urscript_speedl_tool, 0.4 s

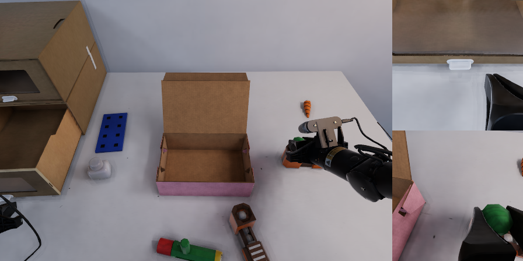R 260 484 374, -18 58 79, 98 0 22, 31. L -454 540 226, -4 68 74, 100 0 5, 0. Camera 575, -1 76 65, 100 1 0

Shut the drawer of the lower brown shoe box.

speedl(in_tool([-0.056, 0.001, 0.014, -0.01, -0.15, 0.00]), a=5) # right
rq_move(205) # right
speedl(in_tool([0.000, 0.000, 0.000, 0.00, 0.00, 0.00]), a=5) # left
rq_move(255) # left
